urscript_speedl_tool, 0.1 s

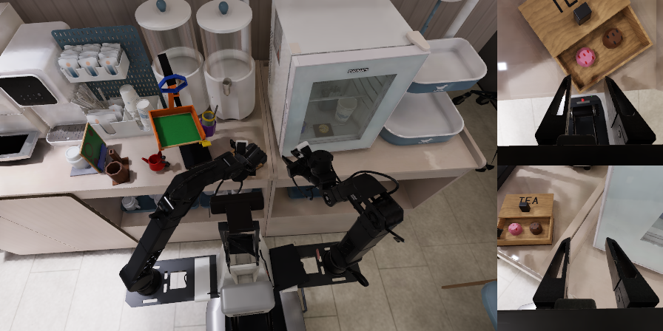R 134 806 525, -49 37 79, 85 0 53, 37. L -36 861 503, 1 84 55, 100 2 -4, 33. Camera 917, -1 86 52, 100 2 0

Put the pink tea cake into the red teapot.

speedl(in_tool([0.000, 0.000, 0.000, 0.00, 0.00, 0.00]), a=5) # right
rq_move(160) # right
speedl(in_tool([0.006, 0.011, 0.003, 0.00, 0.00, 0.00]), a=5) # left
rq_move(171) # left
